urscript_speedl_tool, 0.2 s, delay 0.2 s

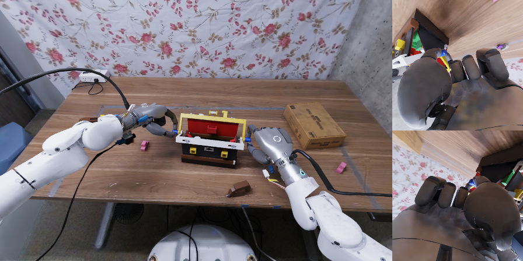R 173 518 442, -22 72 66, -13 65 -75, 11, tips -36 -151 232, -37 -172 233, -13 -138 139, 5 -143 129, 24 -149 124. L -81 517 483, 49 87 1, 2 -2 100, 12, tips -51 157 221, -52 177 222, -25 148 130, -6 153 123, 13 163 111. Camera 617, -1 73 69, 100 1 0

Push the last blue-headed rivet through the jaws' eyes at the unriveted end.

speedl(in_tool([0.000, 0.001, -0.003, 0.00, 0.00, 0.00]), a=5) # right
rq_move(255) # right
set_thumb([0.000, 0.000, 0.000]) # right
set_index([0.000, 0.000, 0.000]) # right
set_middle([0.000, 0.000, 0.000]) # right
set_ring([0.000, 0.000, 0.000]) # right
set_little([0.000, 0.000, 0.000]) # right
speedl(in_tool([-0.001, 0.001, -0.001, 0.00, 0.00, 0.00]), a=5) # left
rq_move(255) # left
set_thumb([0.000, 0.000, 0.000]) # left
set_index([0.000, 0.000, 0.000]) # left
set_middle([0.000, 0.000, 0.000]) # left
set_ring([0.000, 0.000, 0.000]) # left
set_little([0.000, 0.000, 0.000]) # left
